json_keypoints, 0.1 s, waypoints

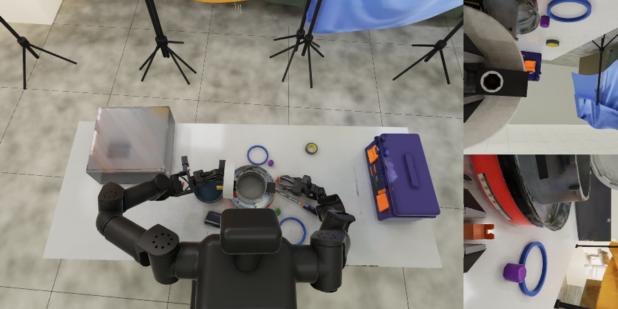R 410 -209 19, 41 84 -35, 90 -44 -1, 29. L 381 100 202, 30 -95 -4, 8 -2 100, 34. Camera -19 35 1404, 38 1 -92, 3 -100 0
{"right": {"points": [360.8, -310.0, 61.1, 388.3, -198.1, 19.3, 432.4, -220.0, 19.0]}, "left": {"points": [345.8, 214.5, 207.3, 383.7, 99.6, 229.4, 379.1, 100.5, 175.3]}}

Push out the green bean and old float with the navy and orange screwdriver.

{"right": {"points": [358.5, -318.3, 70.2, 385.1, -206.3, 27.9, 430.3, -228.4, 27.8]}, "left": {"points": [346.4, 214.7, 208.6, 382.4, 99.9, 212.3, 380.5, 100.4, 192.4]}}
